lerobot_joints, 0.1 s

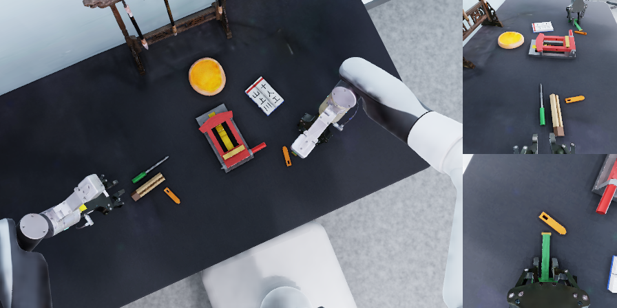R joints 87 31 -129 -56 36 -21 58, 446 -193 15, -20 34 -92, 86 51 0, 23. L joints -73 57 104 -58 -51 -9 -58, 480 317 68, 20 -65 -74, -96 -29 0, 21. Camera 332 64 1274, 11 -4 -99, -34 -94 0
{"right_j1.pos": 86.5, "right_j2.pos": 31.2, "right_j3.pos": -128.9, "right_j4.pos": -56.5, "right_j5.pos": 36.4, "right_j6.pos": -21.2, "right_j7.pos": 58.4, "right_grip.pos": 33, "left_j1.pos": -73.4, "left_j2.pos": 57.4, "left_j3.pos": 103.6, "left_j4.pos": -57.6, "left_j5.pos": -51.0, "left_j6.pos": -8.7, "left_j7.pos": -58.1, "left_grip.pos": 30}

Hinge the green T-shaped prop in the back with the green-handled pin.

{"right_j1.pos": 86.5, "right_j2.pos": 31.2, "right_j3.pos": -128.9, "right_j4.pos": -56.5, "right_j5.pos": 36.4, "right_j6.pos": -21.2, "right_j7.pos": 58.4, "right_grip.pos": 35, "left_j1.pos": -72.6, "left_j2.pos": 56.2, "left_j3.pos": 103.7, "left_j4.pos": -56.9, "left_j5.pos": -51.1, "left_j6.pos": -8.7, "left_j7.pos": -57.0, "left_grip.pos": 30}
